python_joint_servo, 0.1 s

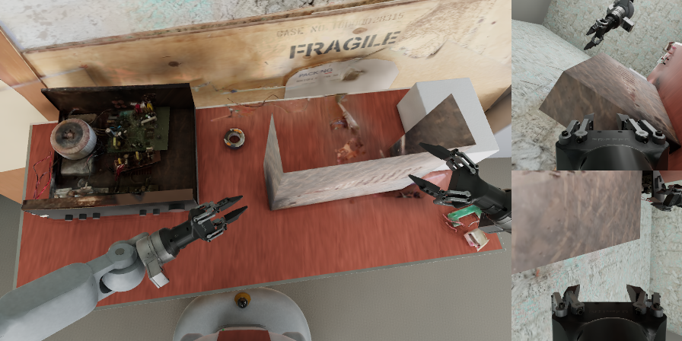R joints -108 23 60 94 -102 -12 73, 387 -337 353, 46 88 10, -89 46 5, 74. L joints 64 -28 28 -111 26 -23 -26, 345 3 183, 46 -88 8, -46 -31 -83, 36. Camera 153 3 936, 34 -4 -94, -1 -100 4
right.servo_j([-1.890, 0.397, 1.042, 1.646, -1.774, -0.208, 1.266])
right.gripper.move(0.074)
left.servo_j([1.113, -0.481, 0.489, -1.941, 0.455, -0.396, -0.446])
left.gripper.move(0.036)

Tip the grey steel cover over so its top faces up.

right.servo_j([-1.878, 0.249, 1.027, 1.642, -1.803, -0.245, 1.269])
right.gripper.move(0.068)
left.gripper.move(0.035)
